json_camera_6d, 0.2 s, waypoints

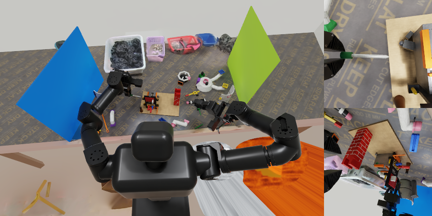R 212 -31 1131, -70 -27 66, -51 -47 -72, 26. L -247 -103 1342, 2 46 89, -20 87 -44, 12. Camera 1178, -1 -49 -87
{"right": {"position": [0.212, -0.031, 1.131], "rotation": [-0.507, 0.841, -0.189, -0.506, -0.468, -0.724], "gripper": 0.026}, "left": {"position": [-0.247, -0.103, 1.342], "rotation": [0.980, 0.171, -0.106, -0.201, 0.874, -0.443], "gripper": 0.012}}

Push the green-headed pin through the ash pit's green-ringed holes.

{"right": {"position": [0.212, -0.031, 1.131], "rotation": [-0.507, 0.841, -0.188, -0.506, -0.467, -0.725], "gripper": 0.027}, "left": {"position": [-0.233, -0.112, 1.340], "rotation": [0.990, 0.117, -0.077, -0.140, 0.874, -0.465], "gripper": 0.000}}
